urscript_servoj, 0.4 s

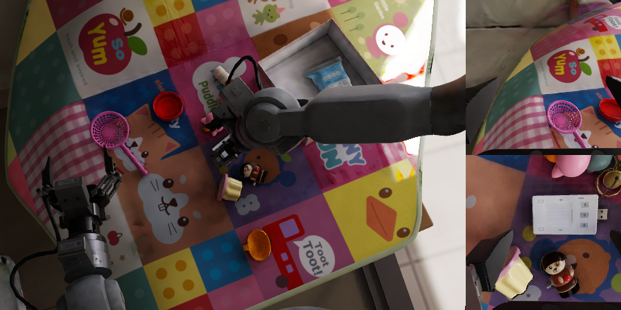R joints 11 54 -73 92 125 -35 45, 489 -84 56, 20 13 -97, 32 -95 -6, 91. L joints 76 -80 -30 -117 -7 24 7, 538 199 223, 95 -18 -24, -18 -98 1, 98. Camera 131 66 1280, 27 -11 -96, -38 -93 0
servoj([0.1907, 0.9460, -1.2774, 1.5990, 2.1895, -0.6048, 0.7818]) # right
rq_move(20) # right
servoj([1.3239, -1.3889, -0.5203, -2.0362, -0.1277, 0.4119, 0.1150]) # left
rq_move(0) # left

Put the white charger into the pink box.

servoj([0.2610, 0.9941, -1.3937, 1.5873, 2.2405, -0.5736, 0.8013]) # right
rq_move(16) # right
